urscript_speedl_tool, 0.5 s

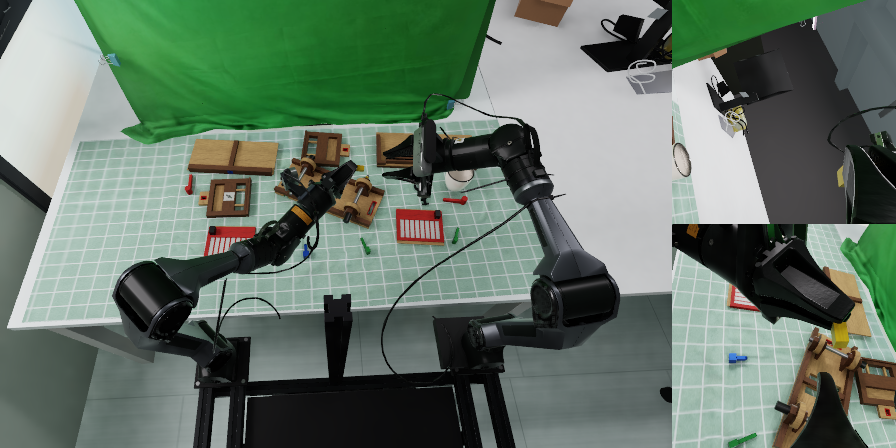R 113 613 469, -82 53 23, 6 -32 95, 37. L 31 637 478, 68 -19 71, 8 -94 -32, 5. Camera 951, 1 88 48, 100 -1 0

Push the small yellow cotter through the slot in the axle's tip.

speedl(in_tool([0.001, -0.004, 0.054, 0.00, 0.00, 0.00]), a=5) # right
rq_move(162) # right
speedl(in_tool([0.000, 0.000, 0.000, 0.00, 0.00, 0.00]), a=5) # left
rq_move(255) # left
